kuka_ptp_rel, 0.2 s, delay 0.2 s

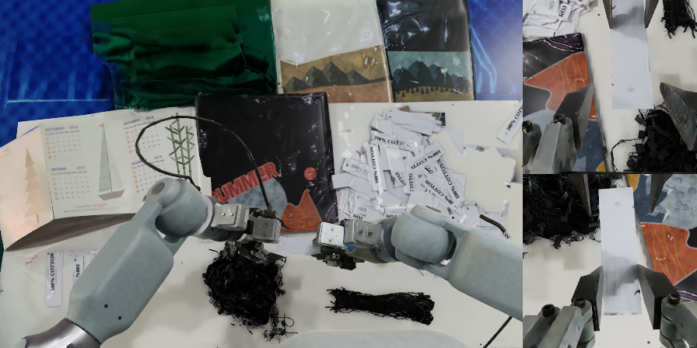R joints -38 41 -42 104 15 -33 -27, 286 -39 97, 7 50 -86, 99 -13 0, 30. L joints 56 -57 7 -90 15 8 64, 297 25 90, -9 -64 -77, -99 14 0, 56. Camera 102 71 1408, 25 0 -97, -1 -100 0

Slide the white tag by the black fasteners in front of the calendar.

R: PTP_REL {A1 -0.02, A2 -0.04, A3 0.03, A4 0.05, A5 -0.04, A6 0.04, A7 0.02}
R: GRIP(25.9)
L: PTP_REL {A1 -0.02, A2 -0.02, A3 0.01, A4 0.03, A5 -0.01, A6 -0.09, A7 0.05}
L: GRIP(53.3)
